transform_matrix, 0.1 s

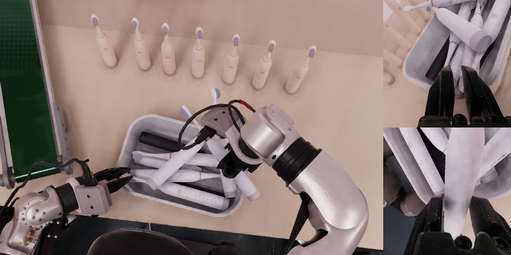R 252 -81 116, -22 21 -95, 80 -52 -30, 24. L 213 109 79, 57 -74 -36, -79 -37 -49, 9. Camera 71 -41 972, 27 5 -96, 18 -98 0
right matrix: 0.557 0.801 -0.220 0.252 0.828 -0.518 0.215 -0.081 0.058 -0.302 -0.952 0.116; gripper: 0.024
left matrix: -0.228 -0.787 0.573 0.213 -0.566 -0.372 -0.736 0.109 0.793 -0.492 -0.360 0.079; gripper: 0.009

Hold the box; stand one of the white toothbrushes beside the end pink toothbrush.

right matrix: 0.586 0.805 -0.094 0.265 0.788 -0.539 0.297 -0.095 0.188 -0.248 -0.950 0.135; gripper: 0.000
left matrix: -0.191 -0.808 0.557 0.208 -0.580 -0.365 -0.728 0.111 0.791 -0.463 -0.399 0.067
